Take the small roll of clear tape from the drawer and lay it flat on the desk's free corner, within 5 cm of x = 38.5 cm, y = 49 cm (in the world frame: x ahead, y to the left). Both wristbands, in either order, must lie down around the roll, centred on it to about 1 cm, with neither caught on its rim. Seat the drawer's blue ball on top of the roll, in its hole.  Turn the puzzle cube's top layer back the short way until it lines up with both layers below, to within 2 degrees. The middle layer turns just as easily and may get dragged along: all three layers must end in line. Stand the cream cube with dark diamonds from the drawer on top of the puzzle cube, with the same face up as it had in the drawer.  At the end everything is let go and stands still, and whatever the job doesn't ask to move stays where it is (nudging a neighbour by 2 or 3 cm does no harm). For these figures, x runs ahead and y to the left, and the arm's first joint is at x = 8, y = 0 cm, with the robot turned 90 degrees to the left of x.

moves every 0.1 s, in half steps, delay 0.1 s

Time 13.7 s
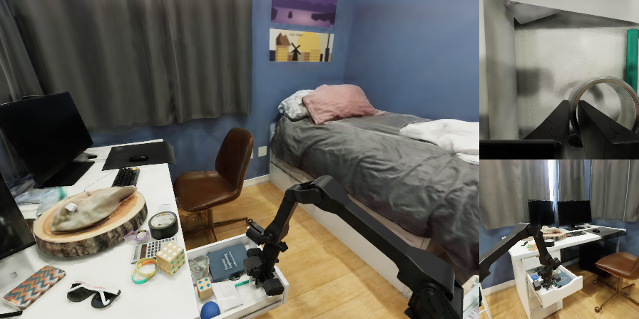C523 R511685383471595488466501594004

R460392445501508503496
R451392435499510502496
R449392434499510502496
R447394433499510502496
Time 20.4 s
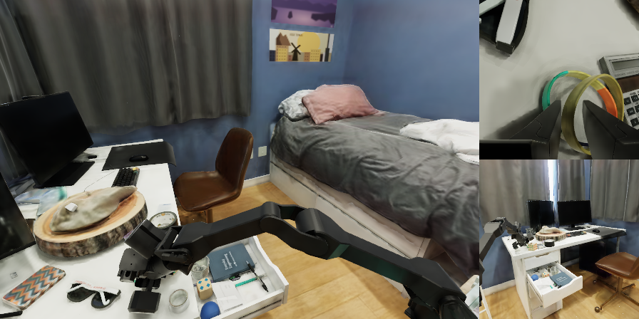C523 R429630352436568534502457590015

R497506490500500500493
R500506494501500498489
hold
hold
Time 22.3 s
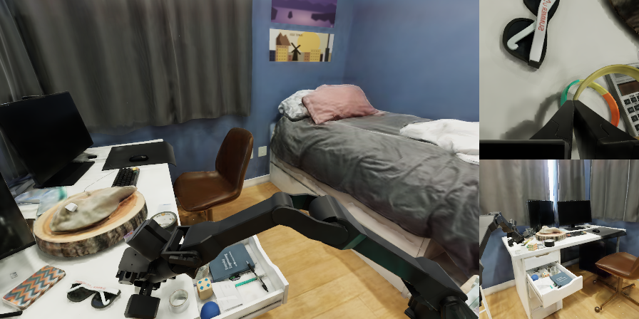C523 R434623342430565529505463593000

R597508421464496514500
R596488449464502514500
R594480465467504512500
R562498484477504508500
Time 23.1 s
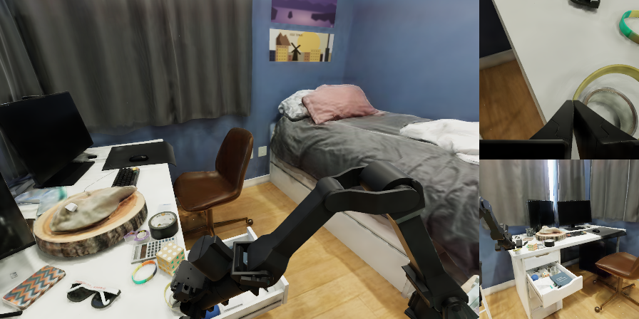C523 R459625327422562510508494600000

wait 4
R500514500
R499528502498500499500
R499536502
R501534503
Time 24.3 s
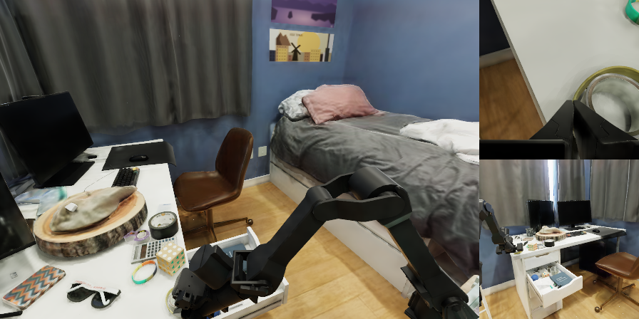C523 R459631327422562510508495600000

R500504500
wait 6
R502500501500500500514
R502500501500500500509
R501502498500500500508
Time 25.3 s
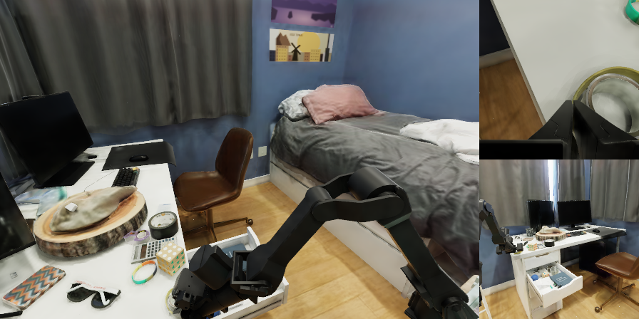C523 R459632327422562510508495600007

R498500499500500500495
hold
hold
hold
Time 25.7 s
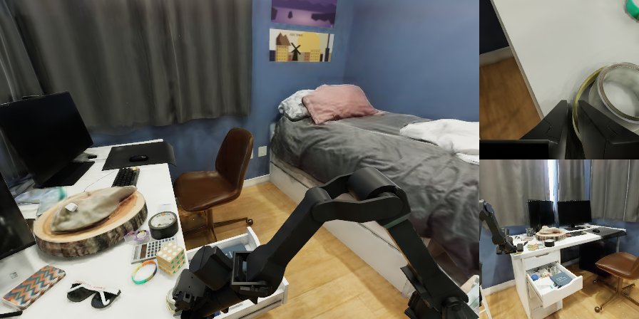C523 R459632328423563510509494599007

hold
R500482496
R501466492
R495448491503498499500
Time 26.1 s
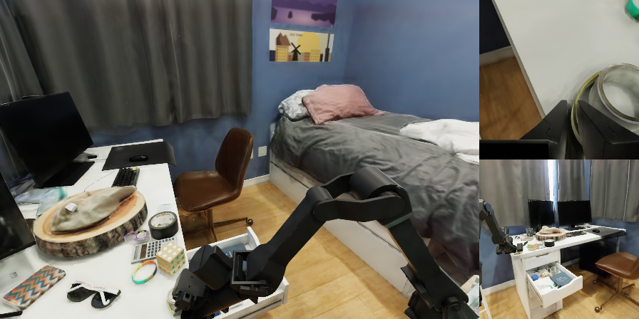C523 R459631327423563510508495600007

R487440495504498500500
R457460532519496490508
R429484568532494485508
R420494584537494483505
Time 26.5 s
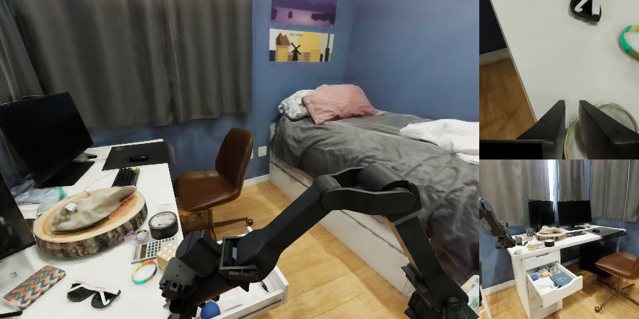C523 R453622329425565512505487599013

R425496579535494484500
R442496558527496487500
R457498543519496490500
R480500522509498495500
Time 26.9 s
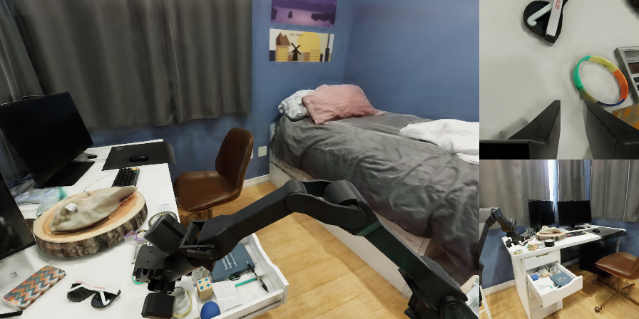C523 R440622343431568524499466594016

R493498508
hold
hold
hold
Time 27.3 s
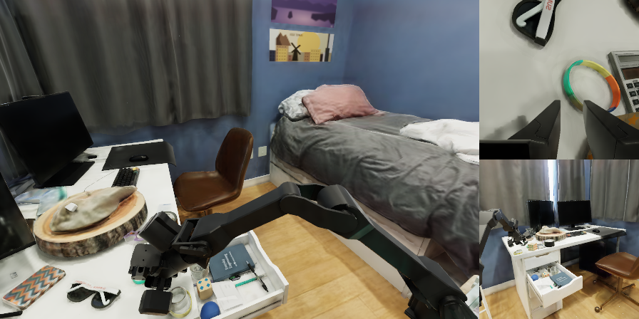C523 R438623345432569525497464593016

hold
R487506505
R475514509
R458524513503500499500
R446532517
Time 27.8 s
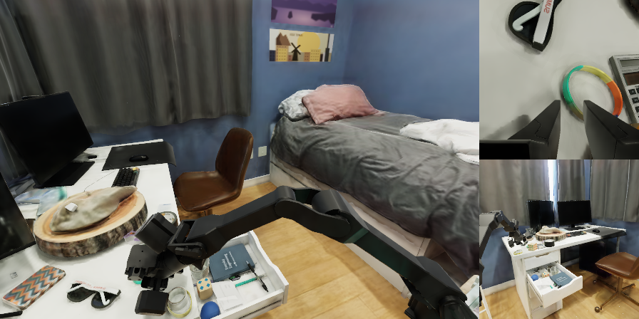C523 R434625346432569525498464593016

R458532513
R477532510
R489522500
R495512496
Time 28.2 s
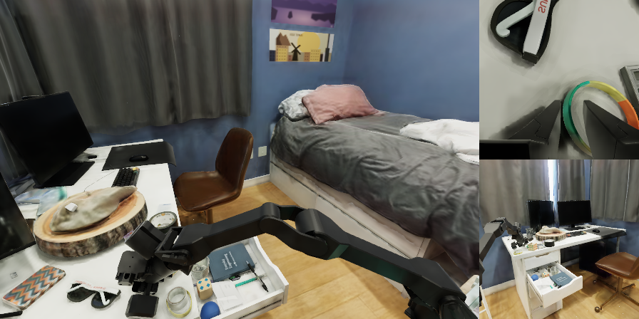C523 R428631348433569525498463593016

R497502492500502500492
R497502492500502500492
R497500497500500500494
hold
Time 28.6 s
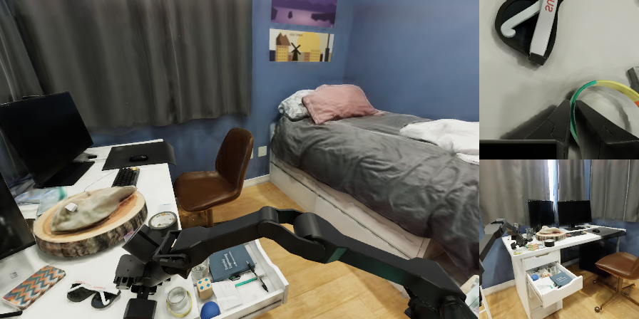C523 R427632347433569526498463593002

hold
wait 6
R496484498501500503499
R495470496502500505499
R502452484497500507499
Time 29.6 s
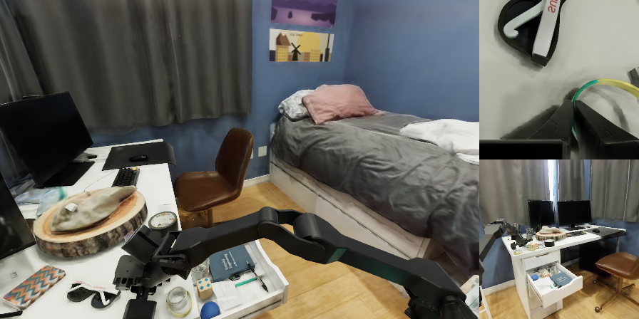C523 R427632347432569526498463593001

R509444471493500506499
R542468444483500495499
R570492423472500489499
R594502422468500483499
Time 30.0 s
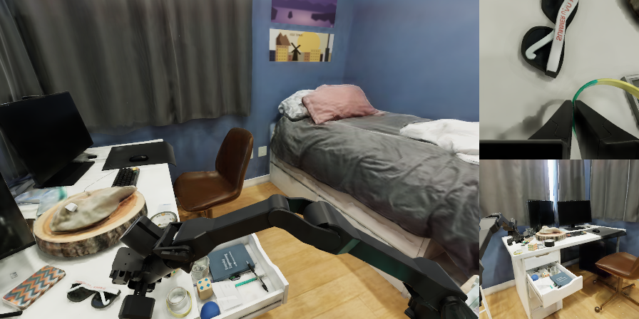C523 R432623339432570521498470595001

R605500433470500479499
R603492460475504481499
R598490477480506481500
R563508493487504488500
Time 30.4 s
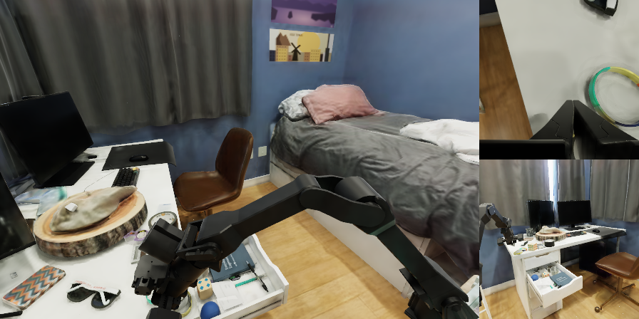C523 R452622327442581507497489599000

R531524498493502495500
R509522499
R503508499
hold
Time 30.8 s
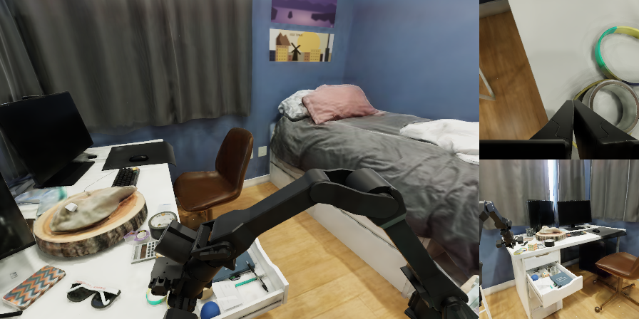C523 R458625327446584505499494600000

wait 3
R482504508
R463508517498502499500
R431516530495504496515
R414522541494504493515
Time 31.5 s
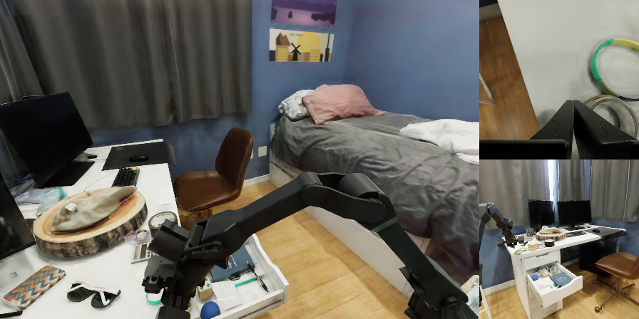C523 R452626329446584504500495600000

R434528534495502496514
R461532521497502497500
R484526508
R494514500
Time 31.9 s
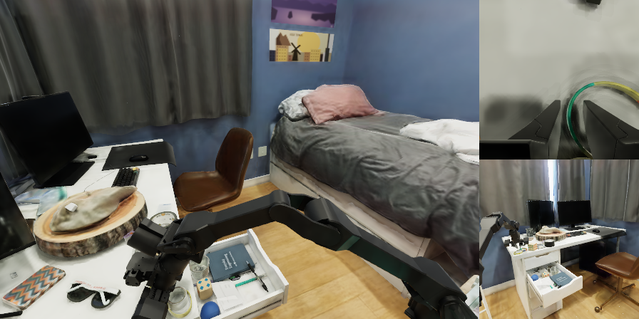C523 R441632335449586503502498600015

R500508500500500500492
R500508500500500500492
R500506500498500499493
hold
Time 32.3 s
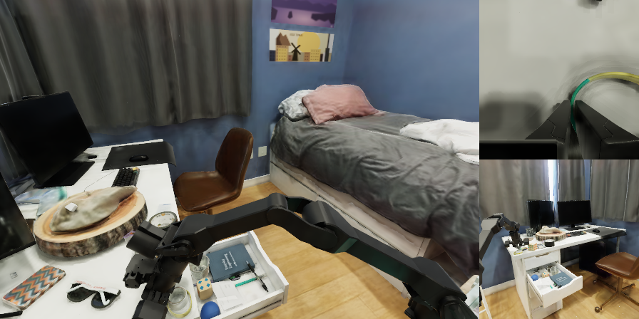C523 R441633335449586503502498600003

hold
hold
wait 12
R500482500501500503499
R499464502
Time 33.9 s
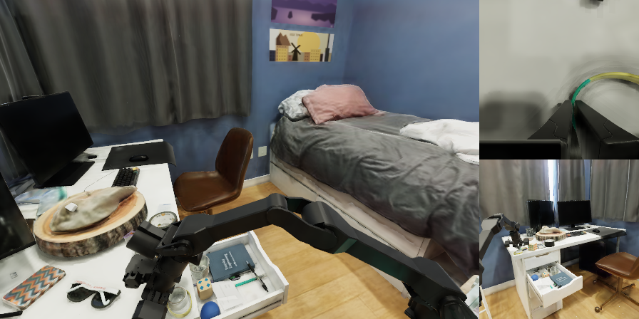C523 R441633335449586502502498600001

R502442494498510504499
R506424485496522505499
R545450475493538506499
R582484469491548505499
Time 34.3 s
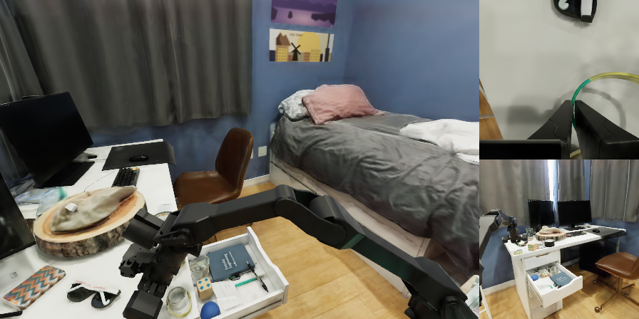C523 R442622333447585506512500599001

R567520478494534504499
R534532490497516501499
R509516499
R504504502
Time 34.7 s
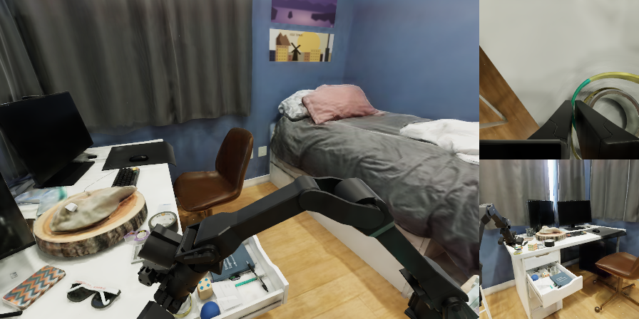C523 R453626329448585514531503595001

R500496500
R497496501
hold
R497496501
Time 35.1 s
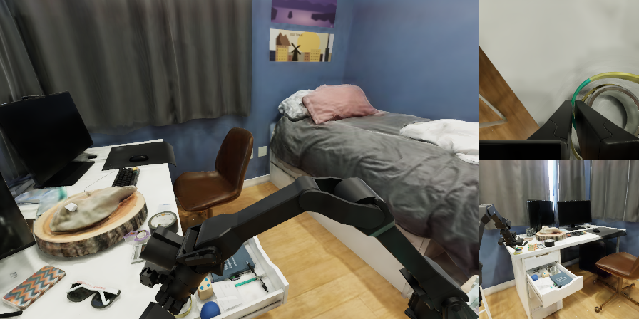C523 R454626329448584514531503595001

hold
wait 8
R499514502499500497499
R498526504497502497499
R499526502
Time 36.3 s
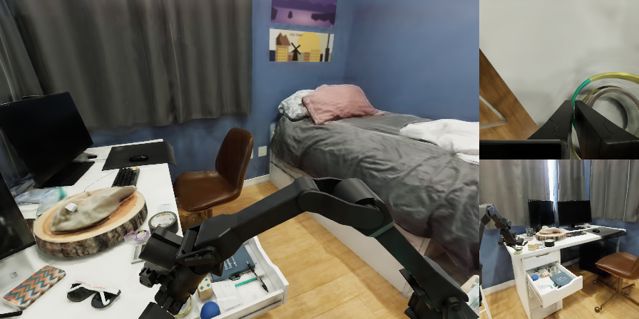C523 R453627329449585514531503595001

R500520500
R503508499
R506506496
R507504492
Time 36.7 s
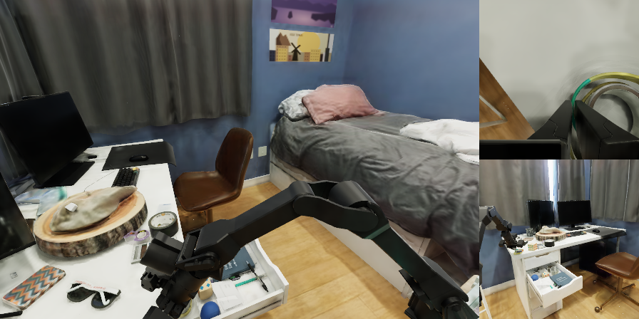C523 R454630330449585514532504595001

R508502490
R507504492
R506504496
R504504500
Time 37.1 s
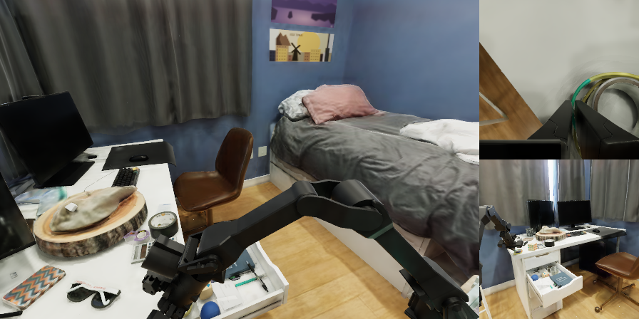C523 R455630328449585513532504595001

R502504501
hold
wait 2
R503502497
R506502496
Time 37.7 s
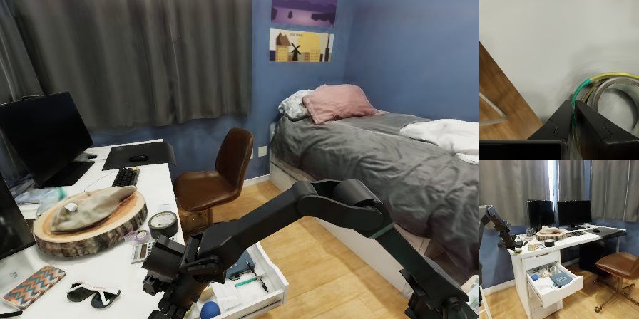C523 R455630328449585514532504595001

R504502495
hold
hold
hold
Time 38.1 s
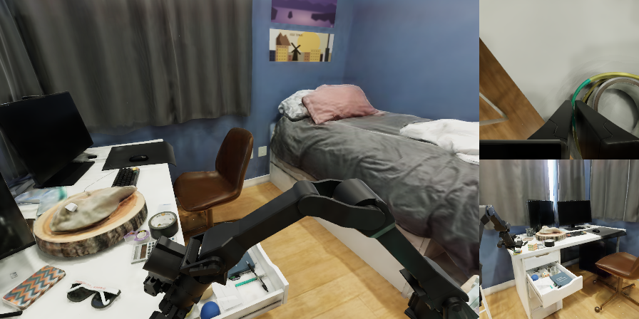C523 R456630328449585514532504595001

hold
hold
R498500504
R495500507
R496500505
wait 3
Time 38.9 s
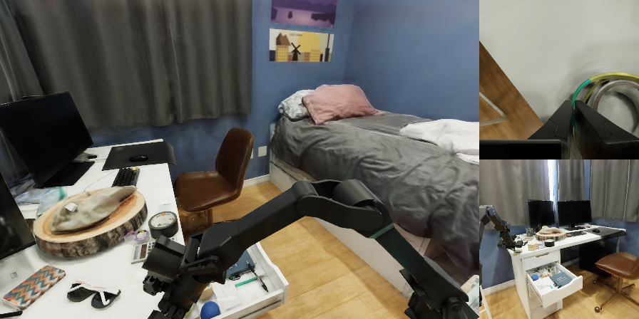C523 R455631328449585513532504595001

R497500501500498500514
R499500502500500500508
R500500500500500500506
R500500500500500500495
R500500500500500500505
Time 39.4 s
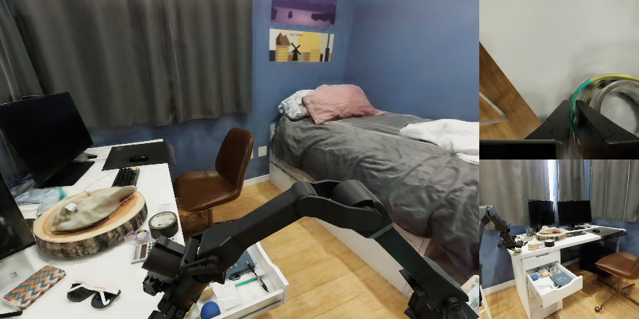C523 R455631328449585513532504595005

hold
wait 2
R500482496
R497466490
R513450501502490505500
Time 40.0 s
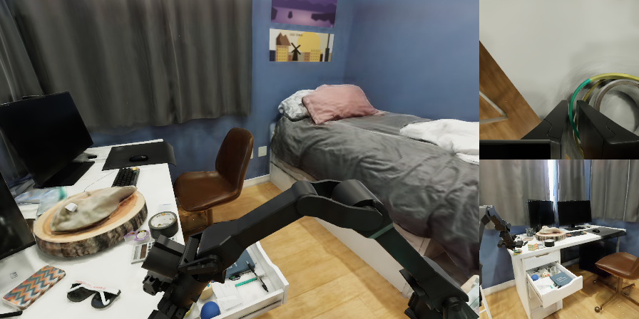C523 R455629328450586513532504595006

R530446512504480510500
R556458533508466518540
R572466546507456525540
R563478543506462522539
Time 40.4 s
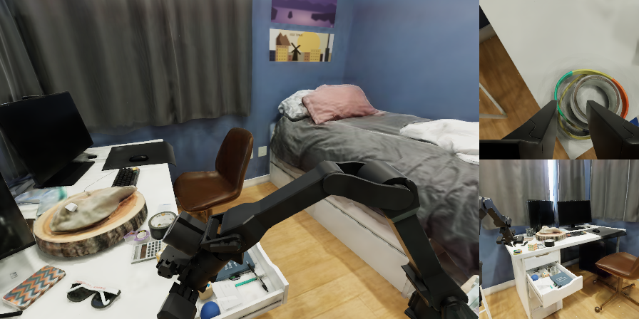C523 R463620331441580507515503599031

R544482529505474515518
R520488510503488508506
R507496505
hold
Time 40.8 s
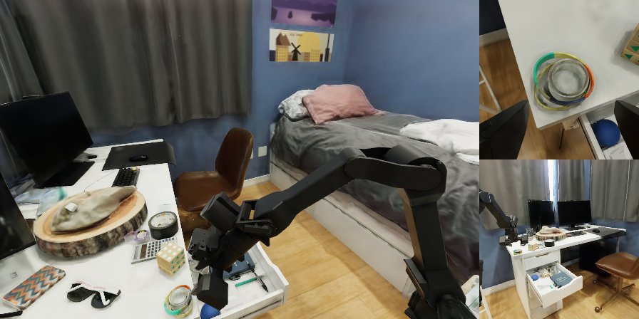C523 R470616336433574498499502600060

hold
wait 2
R507510509495500496508
R516520519491502490508
R528544542486504481505
